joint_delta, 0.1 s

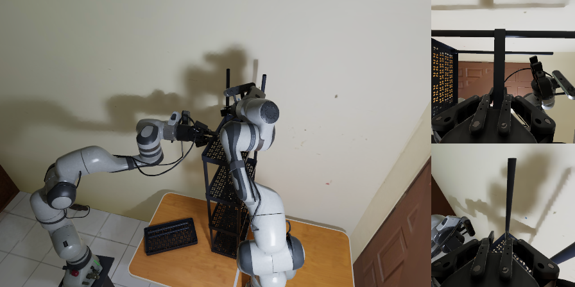R joints -1 -35 12 -93 25 117 -18, 408 -253 878, 76 44 -48, 51 -86 2, 32. L joints -44 2 -13 -86 -86 144 -5, 337 -201 771, -4 -100 0, 0 0 100, 28. Camera -585 -351 1545, 74 12 -66, 15 -99 -1

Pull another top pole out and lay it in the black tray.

R512510494490493523500501 L500500500500500500500472
